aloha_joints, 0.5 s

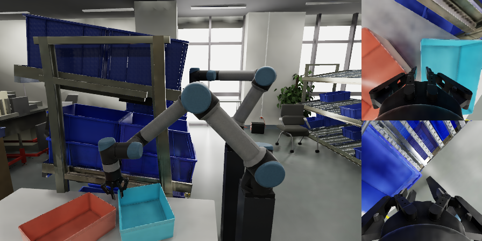R joints -203 -117 117 -89 -90 18, 325 -291 460, -1 0 -100, -65 -76 0, 85. L joints -183 -45 85 -126 -96 64, 692 368 127, -7 -11 -99, -92 -38 11, 27. Camera 304 1259 718, 8 -97 -22, -100 -8 0
[-3.195, -0.782, 1.475, -2.198, -1.684, 1.123, 0.32, -3.543, -2.041, 2.041, -1.557, -1.569, 0.310, 1.00]

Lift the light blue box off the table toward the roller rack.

[-3.201, -0.725, 1.493, -2.274, -1.683, 1.116, 0.32, -3.543, -2.041, 2.041, -1.557, -1.569, 0.310, 1.00]
